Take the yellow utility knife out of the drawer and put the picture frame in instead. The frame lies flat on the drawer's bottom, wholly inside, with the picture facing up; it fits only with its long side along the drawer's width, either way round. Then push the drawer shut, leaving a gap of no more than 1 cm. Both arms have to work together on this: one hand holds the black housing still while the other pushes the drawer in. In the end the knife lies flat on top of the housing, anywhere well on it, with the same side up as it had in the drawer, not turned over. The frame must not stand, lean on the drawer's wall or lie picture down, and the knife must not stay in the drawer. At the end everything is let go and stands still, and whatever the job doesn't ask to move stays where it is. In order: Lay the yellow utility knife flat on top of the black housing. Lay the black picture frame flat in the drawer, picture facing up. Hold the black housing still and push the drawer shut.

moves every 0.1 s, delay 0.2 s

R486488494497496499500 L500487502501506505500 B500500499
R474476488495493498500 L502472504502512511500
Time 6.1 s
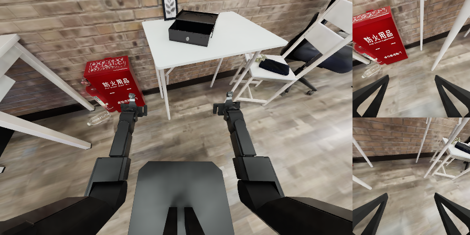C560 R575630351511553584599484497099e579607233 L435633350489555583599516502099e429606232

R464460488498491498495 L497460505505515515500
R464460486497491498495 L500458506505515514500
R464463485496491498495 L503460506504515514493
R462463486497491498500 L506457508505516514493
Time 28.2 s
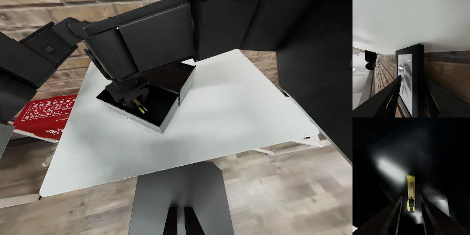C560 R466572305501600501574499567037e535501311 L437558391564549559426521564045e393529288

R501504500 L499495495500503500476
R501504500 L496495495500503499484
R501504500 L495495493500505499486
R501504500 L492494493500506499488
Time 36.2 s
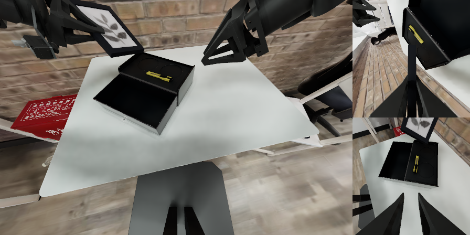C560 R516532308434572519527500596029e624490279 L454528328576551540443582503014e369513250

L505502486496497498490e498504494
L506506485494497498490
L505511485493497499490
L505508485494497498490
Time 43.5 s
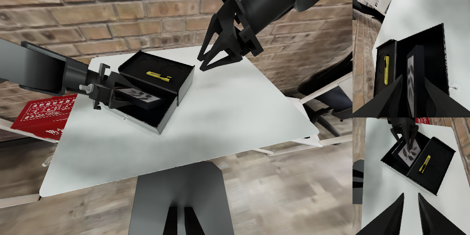C560 R515536308444583506485482597029e616489286 L472556302569569523464560429042e372518257

R495501513506488493500 L497498497496500503500
R495501514507488494500 L497497496496500502500
R495501515507489494500 L496497493496500502500
R495501513506489494500 L495497493498500502500
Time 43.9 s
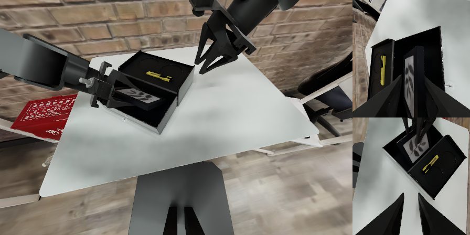C560 R514539310452588502464478591029e611489291 L471556300567572517462553424043e372516259

R495501513507488493500 L494495492
R495501513507488493500 L493493490
R494500513507489494500 L493492489
R494499513507489494500 L495491489
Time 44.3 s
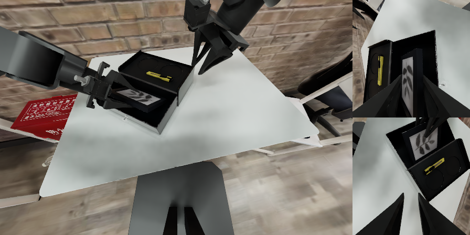C560 R514541312461592500444476579029e604488295 L469556298566574515462550422043e372515257

R494500512506489494500 L484493486501501501484
R494500512506489494500 L471495483501500501484
R495499510504493496500 L472497489503497502492
R494501509504494497500 L474497487502498501484
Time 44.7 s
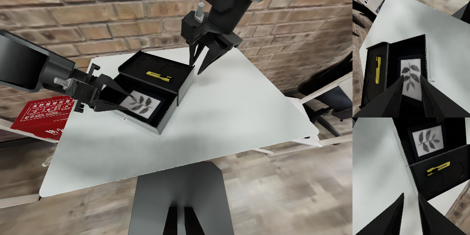C560 R513543315470595502428476565029e598487299 L464554293566574513461549422025e370513250

R495504509505491495500e486506509 L474498482501501501484
R493503506503493497500 L475500486501498502493
R492505507503494497500 L480507492501498502493
R496506508503493496500 L486514493500501501491
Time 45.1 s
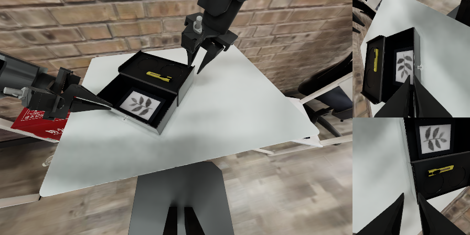C560 R512544316475597504420477555029e594488302 L453554290564574517463550422009e367510236

R494506507503493497500 L486514493
R494507507502496498505 L490513496
R495507505501499499505 L495512499
R495506505 L498512498
